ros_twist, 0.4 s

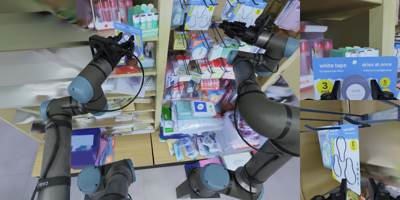R 635 -371 1145, 68 73 -3, 73 -68 -7, 35. L 462 91 1207, 90 -43 0, -43 -90 1, 47. Camera -120 8 1615, 55 -1 -83, -2 -100 -1

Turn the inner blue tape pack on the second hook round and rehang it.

right_twist: {linear: {x: 0.001, y: 0.000, z: -0.001}, angular: {x: 0.00, y: 0.00, z: 0.00}}
right_gripper: {position: 0.034}
left_twist: {linear: {x: -0.002, y: 0.077, z: -0.001}, angular: {x: 0.00, y: 0.01, z: -0.07}}
left_gripper: {position: 0.007}
